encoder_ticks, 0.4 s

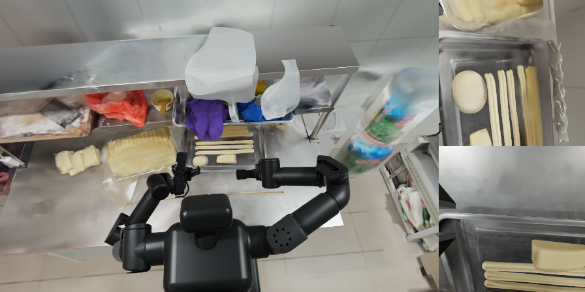R joints -100 -61 125 -132 -36 62 1, 421 -264 108, 50 -2 -87, 87 0 50, 27. L joints -15 30 -27 -124 73 56 59, 459 102 134, 73 -13 -67, -18 -98 0, 102. Camera -159 -40 1373, 51 -2 -86, -6 -100 -1
905,1349,3473,541,1633,2752,2061,27,1878,2390,1736,640,2880,2688,2717,102

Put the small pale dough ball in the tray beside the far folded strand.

905,1349,3473,541,1633,2752,2061,27,1889,2409,1764,612,2913,2702,2732,103
